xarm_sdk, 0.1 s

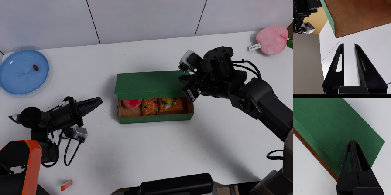R 362 -89 205, 51 49 -71, 69 -72 0, 0. L 332 170 171, 35 -94 -1, 75 28 -60, 15. Camera 74 50 870, 34 -4 -94, -11 -99 0
right.set_servo_cartesian([361.6, -89.0, 205.4, -179.8, -45.1, 43.6])
right.set_gripper_position(0)
left.set_servo_cartesian([332.0, 170.2, 171.0, -91.0, 52.9, -160.4])
left.set_gripper_position(133)

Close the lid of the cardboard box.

right.set_servo_cartesian([361.5, -86.1, 205.1, -179.8, -45.2, 43.9])
left.set_servo_cartesian([327.4, 176.0, 172.4, -91.9, 51.0, -159.6])
left.set_gripper_position(137)
